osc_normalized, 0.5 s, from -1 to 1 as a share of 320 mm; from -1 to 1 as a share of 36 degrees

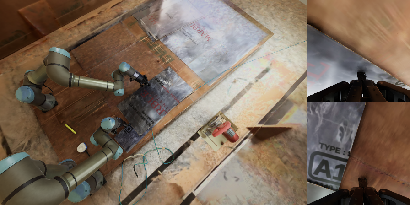R 434 -182 18, 19 8 -98, -40 91 0, 0. L 816 -41 22, 40 -44 -80, 74 67 0, 0. Camera 527 -471 1097, 19 23 -95, 77 -63 0

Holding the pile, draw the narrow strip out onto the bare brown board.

[-0.003, -0.058, 0.000, 0.000, 0.000, 0.000, 1.00, 0.000, 0.000, 0.001, 0.000, 0.000, 0.000, 1.00]
